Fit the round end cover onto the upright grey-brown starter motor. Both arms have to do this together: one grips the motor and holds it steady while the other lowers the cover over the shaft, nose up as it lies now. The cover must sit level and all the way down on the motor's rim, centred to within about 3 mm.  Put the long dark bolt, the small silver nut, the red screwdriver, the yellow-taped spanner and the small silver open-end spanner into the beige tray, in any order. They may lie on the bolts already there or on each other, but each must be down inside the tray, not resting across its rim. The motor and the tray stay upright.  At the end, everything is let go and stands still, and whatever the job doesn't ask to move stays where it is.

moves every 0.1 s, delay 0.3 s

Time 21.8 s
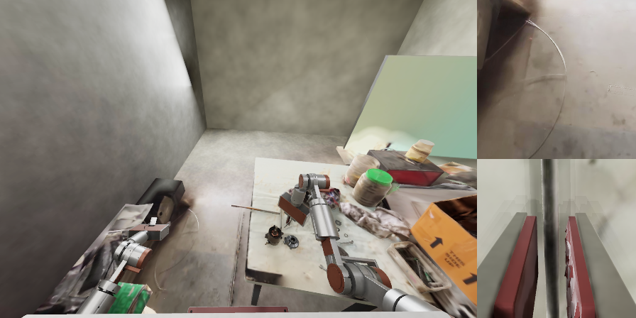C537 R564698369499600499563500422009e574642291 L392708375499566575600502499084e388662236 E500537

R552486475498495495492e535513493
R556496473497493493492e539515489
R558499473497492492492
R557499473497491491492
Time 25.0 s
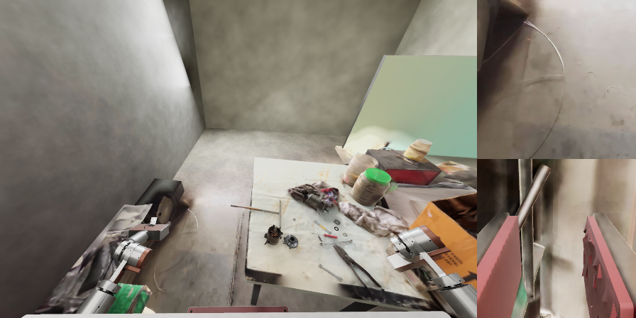C537 R687692318574567508566425506020e656642234 L392708375499566575600502499084e388662236 E500537

R492490499
R481479498
R472469498
R461473509
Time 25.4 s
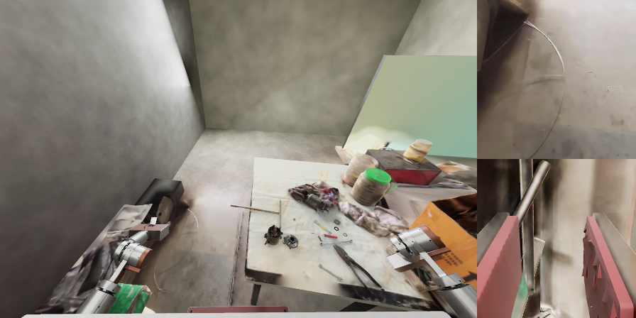C537 R686691318574567508566425506020e655642235 L392708375499566575600502499084e388662236 E500537

R452481519
R448490528501500502500
R447496533501500503500
R447498534501500505508
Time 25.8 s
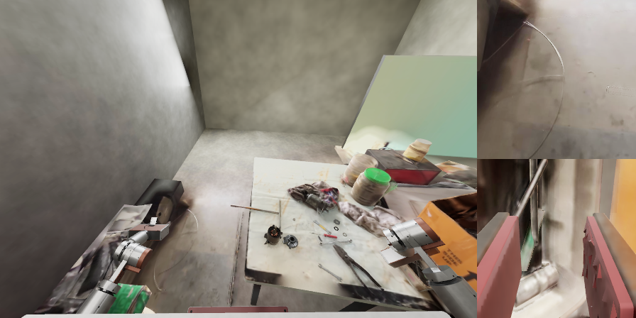C537 R673680320574566507566425506020e651645242 L392708375499566575600502499084e388662236 E500537

R447498533501500506508
R447498533502501508500
R447498533502501509500
R447498533502500510500
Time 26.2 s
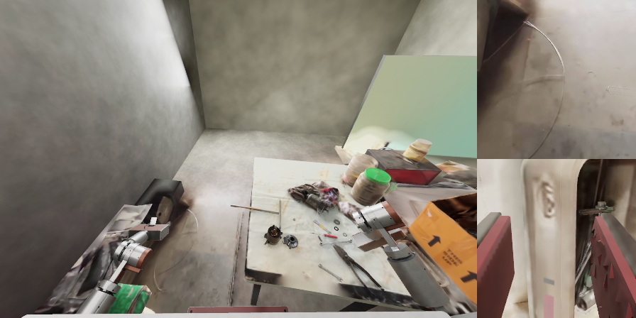C537 R650678333570570508570429505026e636650261 L392708375499566575600502499084e388662236 E500537

R447498533503500512500
R447498533503501513500
R446498532503501514500e458495525
R446498532504500516500e460494521
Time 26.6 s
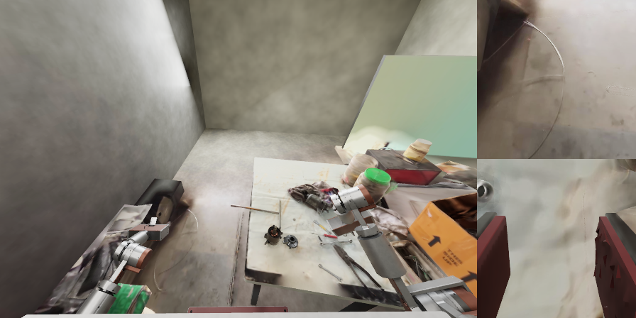C537 R627677347560579510580439503028e619651276 L392708375499566575600502499084e388662236 E500537

R446499532504501517500
R446498533504501519500
R446498533504501520500
R449498530504501520500
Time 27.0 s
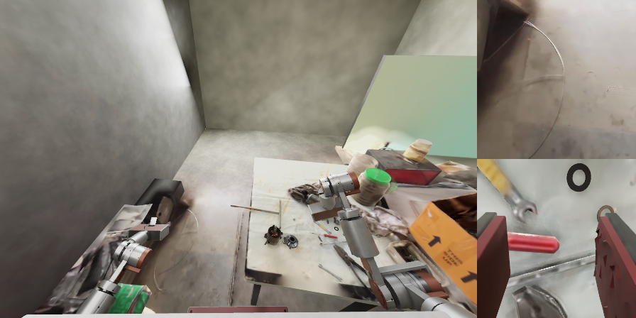C537 R605677360541590513591459499028e603648286 L392708375499566575600502499084e388662236 E500537

R450497529505501520500
R467508520503501514500
R482519511501500508500
R492518504501500504500
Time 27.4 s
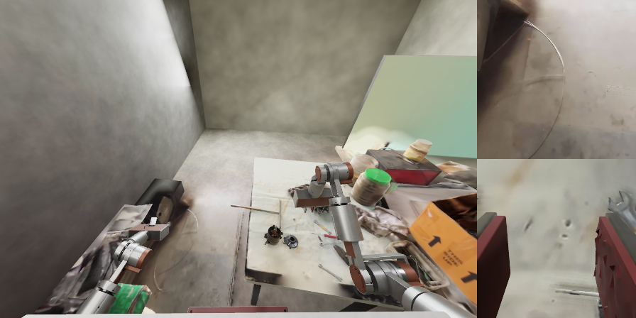C537 R582676374513597518599488495028e591644292 L392708375499566575600502499084e388662236 E500537

R499513500
R500506500
hold
hold
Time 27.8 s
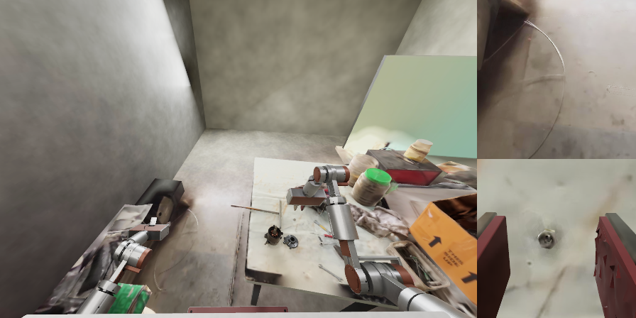C537 R575682379502598521600499495028e588644292 L392708375499566575600502499084e388662236 E500537

hold
R500503499498498500500
R499507498496496500500
R498513496493492499500
R498519494489488499500
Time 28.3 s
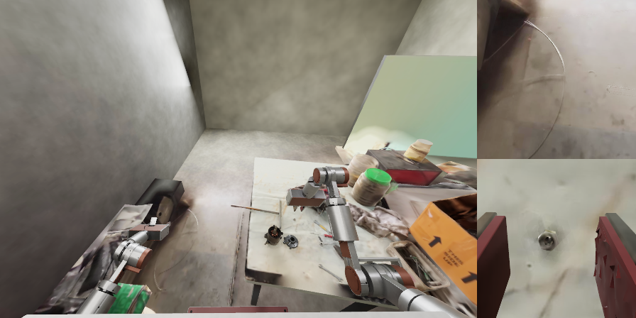C537 R575684379502598520600499495028e588644292 L392708375499566575600502499084e388662236 E500537

R498519494489487499500
R498518495490488499500
R499518497494493500500
R500517499
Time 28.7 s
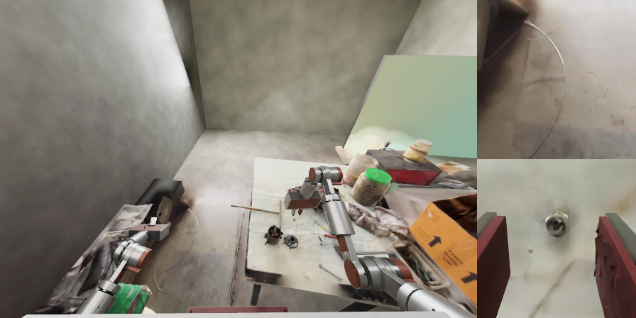C537 R573690376500600508600499510028e588642295 L392708375499566575600502499084e388662236 E500537

R500514499
R500511499
R499508500
R500505500
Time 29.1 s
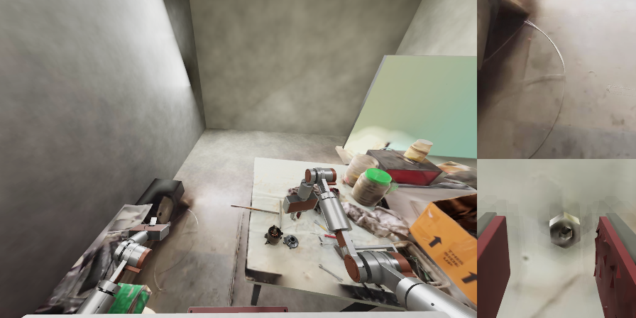C537 R573697376500600501598500518028e589640297 L392708375499566575600502499084e388662236 E500537

R500503500
R500504500
R500502500499500500472
R500500500499500500472
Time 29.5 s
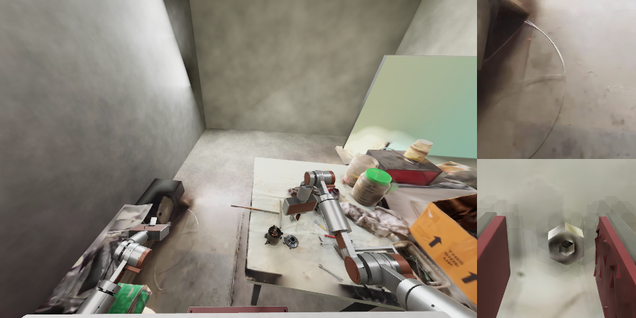C537 R573700375500600501598500518028e589641297 L392708375499566575600502499084e388662236 E500537

R500500500500499500490
R500500500500499500491
R500500500500500500491
hold
